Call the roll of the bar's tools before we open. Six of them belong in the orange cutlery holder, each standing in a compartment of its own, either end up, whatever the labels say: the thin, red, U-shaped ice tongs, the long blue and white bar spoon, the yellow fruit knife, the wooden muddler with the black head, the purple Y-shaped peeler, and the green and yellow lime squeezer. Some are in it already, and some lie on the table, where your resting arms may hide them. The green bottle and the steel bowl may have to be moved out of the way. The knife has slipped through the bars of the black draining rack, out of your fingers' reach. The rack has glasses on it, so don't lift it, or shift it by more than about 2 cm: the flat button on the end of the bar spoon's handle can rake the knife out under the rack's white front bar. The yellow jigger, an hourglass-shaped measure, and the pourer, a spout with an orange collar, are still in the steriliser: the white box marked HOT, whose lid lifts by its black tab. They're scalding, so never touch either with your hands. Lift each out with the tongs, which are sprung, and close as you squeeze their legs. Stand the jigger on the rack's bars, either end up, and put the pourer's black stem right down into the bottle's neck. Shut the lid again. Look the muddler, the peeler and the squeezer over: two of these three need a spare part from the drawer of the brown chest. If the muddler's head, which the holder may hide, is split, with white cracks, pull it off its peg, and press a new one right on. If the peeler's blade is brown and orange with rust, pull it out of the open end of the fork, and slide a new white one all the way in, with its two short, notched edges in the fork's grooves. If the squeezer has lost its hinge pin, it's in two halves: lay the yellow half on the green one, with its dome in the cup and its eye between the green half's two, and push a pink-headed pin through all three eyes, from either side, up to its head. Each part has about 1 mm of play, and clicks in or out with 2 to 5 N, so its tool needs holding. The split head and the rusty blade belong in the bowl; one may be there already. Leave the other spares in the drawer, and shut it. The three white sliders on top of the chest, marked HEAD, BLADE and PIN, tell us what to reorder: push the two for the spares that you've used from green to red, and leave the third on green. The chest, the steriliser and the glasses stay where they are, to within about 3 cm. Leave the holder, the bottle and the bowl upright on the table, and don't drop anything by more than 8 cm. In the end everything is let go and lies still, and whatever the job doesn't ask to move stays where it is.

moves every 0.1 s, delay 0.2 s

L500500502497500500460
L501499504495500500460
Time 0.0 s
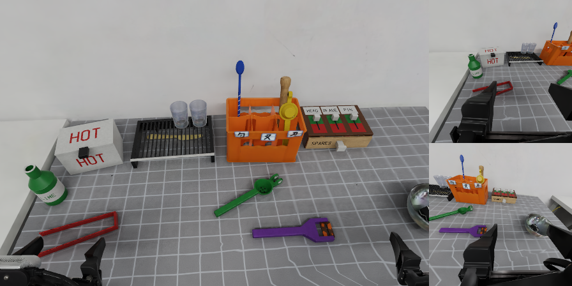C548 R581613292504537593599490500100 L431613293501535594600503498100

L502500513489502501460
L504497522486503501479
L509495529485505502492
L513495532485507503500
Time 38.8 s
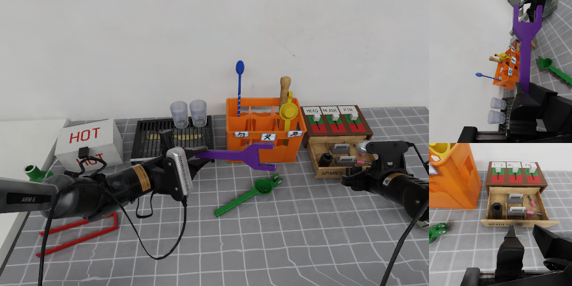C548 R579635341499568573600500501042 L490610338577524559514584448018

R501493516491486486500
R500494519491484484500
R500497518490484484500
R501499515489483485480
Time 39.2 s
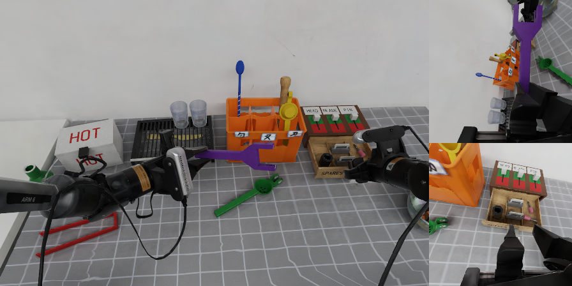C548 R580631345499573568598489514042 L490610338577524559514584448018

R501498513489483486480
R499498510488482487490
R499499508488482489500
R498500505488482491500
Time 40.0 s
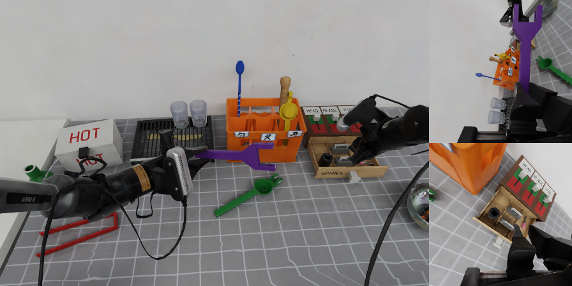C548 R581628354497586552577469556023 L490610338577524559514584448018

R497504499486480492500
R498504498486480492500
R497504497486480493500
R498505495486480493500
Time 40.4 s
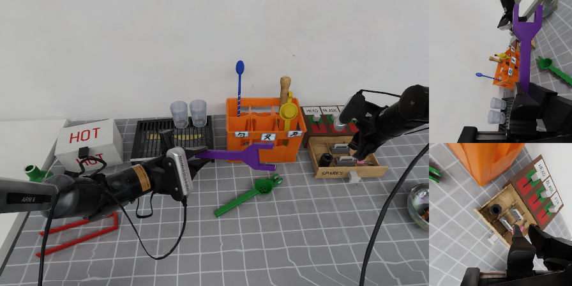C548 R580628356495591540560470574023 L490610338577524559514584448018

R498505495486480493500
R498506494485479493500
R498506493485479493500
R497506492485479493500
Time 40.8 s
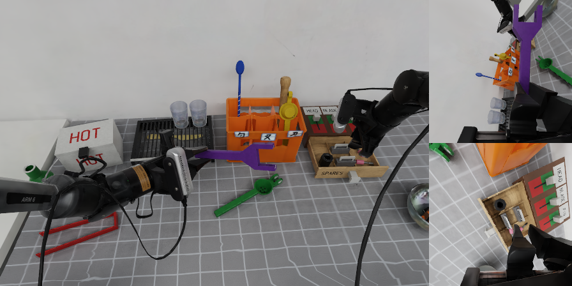C548 R580629357495596527540477588023 L490610338577524559514584448018

R496506491485479493500
R495505490485480495500
R495504488484480496500
R495502488487484498500
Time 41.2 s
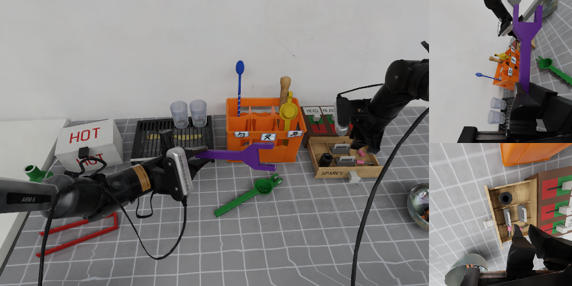C548 R582630357498599514519486597023 L490610338577524559514584448018

R496501489489488500500
R496501491493493500500
R495501492495496500500
R495500493496498501500
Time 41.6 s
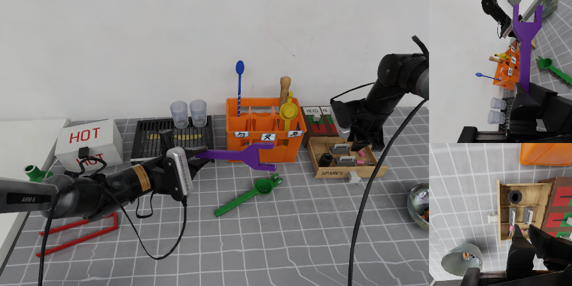C548 R581631355499600503503497600023 L490610338577524559514584448018

R496501494496498501500
R496500494496498501500
R496500495497499500500
R497500497
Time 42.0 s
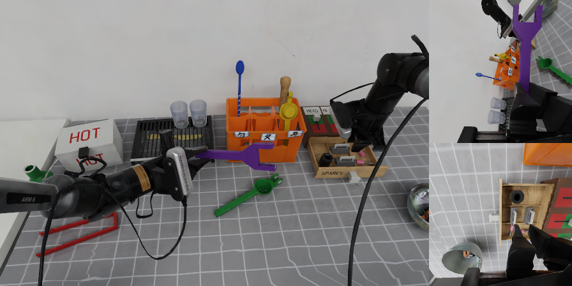C548 R581631354499600501501499600023 L490610338577524559514584448018

R498500499
hold
hold
hold
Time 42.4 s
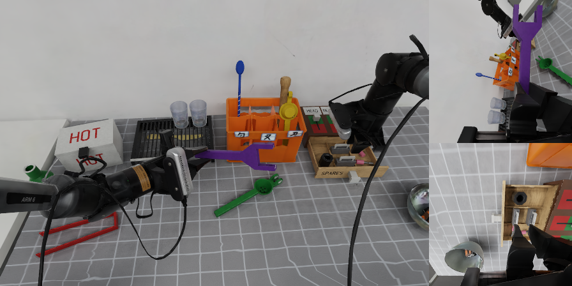C548 R581631353499600499500501600023 L490610338577524559514584448018

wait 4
R501506500
R502511500501500500500
R502516500
R501519501
R501514502
R500512502
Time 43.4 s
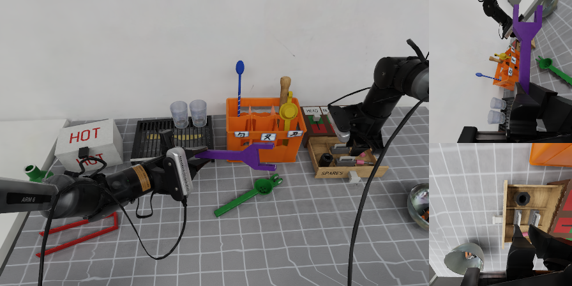C548 R581634353499600498500502600023 L490610338577524559514584448018

R500511502
R500509501
R500510501
R500510501
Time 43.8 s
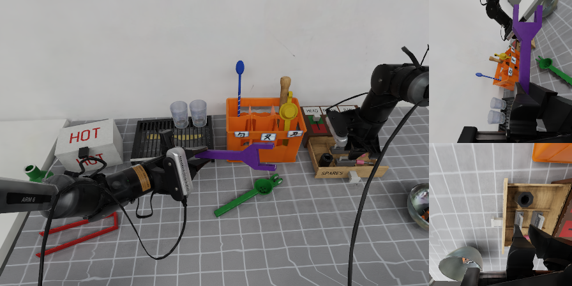C548 R581637353499600499500501600023 L490610338577524559514584448018

R500511502
R500511501
R500510501
R500507501
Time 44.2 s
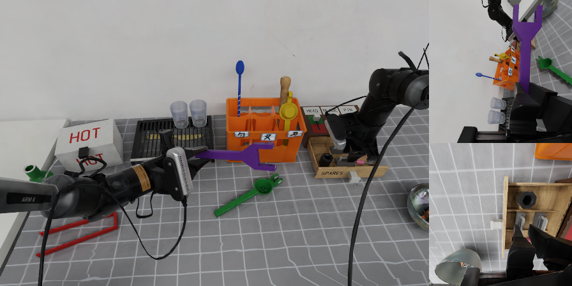C548 R581640353499600499500501600023 L490610338577524559514584448018

R500505501
R500503501
R500503501
R500503501
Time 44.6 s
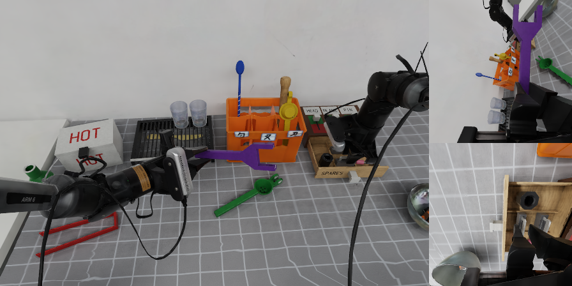C548 R581641353499600499500501600023 L490610338577524559514584448018

R500503501
R500502500
hold
hold
hold
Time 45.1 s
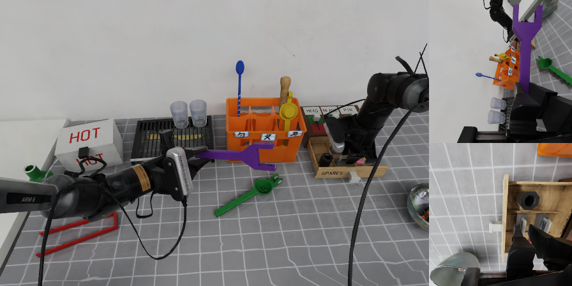C548 R581642353499600499500501600023 L490610338577524559514584448018

R500499500500500500478
R500499500500500500478
R500499500500500500492
hold
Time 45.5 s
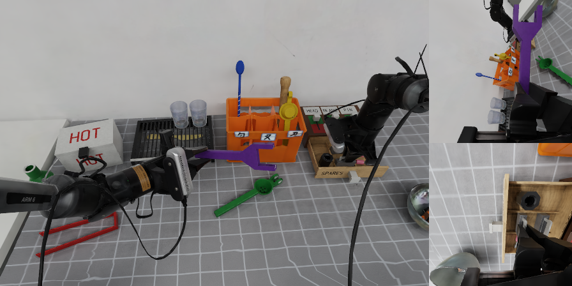C548 R581642353499600499500501600006 L490610338577524559514584448018

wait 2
R501495500 L501503497498500500490
R501491499 L502507495496501499490
R501484499 L503516488490502499490
R501478500 L504524482485503498490
R500468499 L504531476480504499490
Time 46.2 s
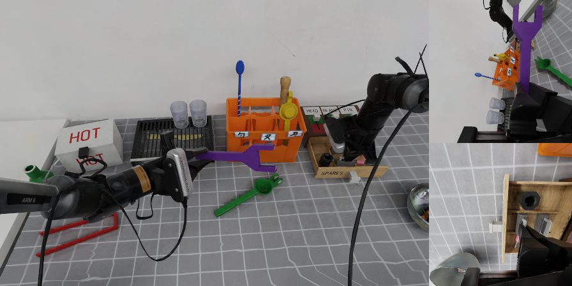C548 R581642353499600499500501600003 L490611337577525558514583446018

R499461499500500501499 L504535473478504499490
R491463493499503504499 L503536471477504500490
R483468487498505508499 L502535470476503500490
R472478480497508513499 L501533471477503500490
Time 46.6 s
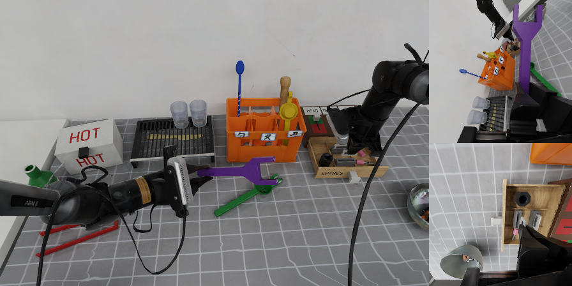C548 R580633353499600499500501600003 L491619330580534550514571431018

R465485475497511516499 L500531472478502501490
R472491479497509513499 L500522480485502501490
R472492479497510513499 L499517485489501501490
R469490479497512514499 L500513488492501501490
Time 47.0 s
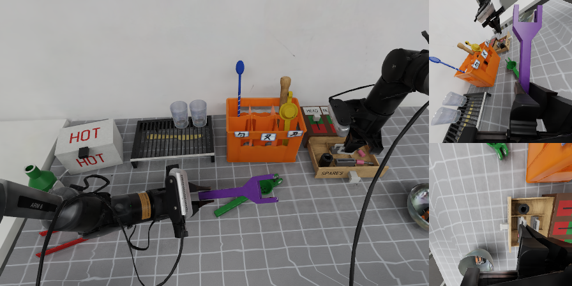C548 R573627347487599497507503600003 L491628321581544540513553416018

R475491484498510512499 L500511490494501501490
R472489484498511513499 L500508493496501501490
R469488481497513514499 L499507495497501501490
R476490485497510511499 L499506496
